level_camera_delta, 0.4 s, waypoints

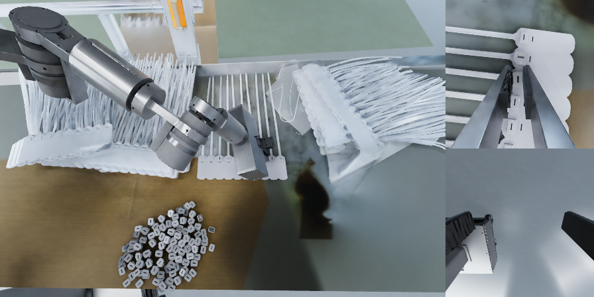R 42 446 -540, 1 100 1, 33 0 -94, 96. L 115 537 219, 49 87 7, 14 0 -99, 11. Camera 556, -1 91 42, 100 1 0

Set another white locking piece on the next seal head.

L499501499500500500511
